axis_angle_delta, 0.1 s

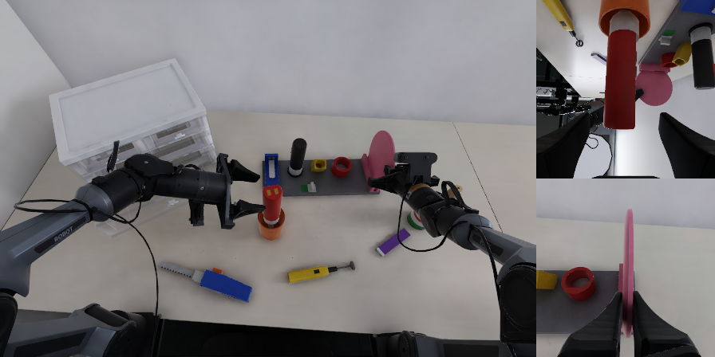R 410 -304 137, 85 7 -53, 9 -100 0, 8. L 267 39 224, 19 -85 -50, 97 22 -2, 68. Camera 3 -2 709, 53 3 -85, 7 -100 1

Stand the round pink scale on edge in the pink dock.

right position: 0.0 0.2 -0.2; rotation: -0.62 0.23 0.75 0.3; gripper: 0.0
left position: 0.0 0.0 0.0; gripper: 6.9
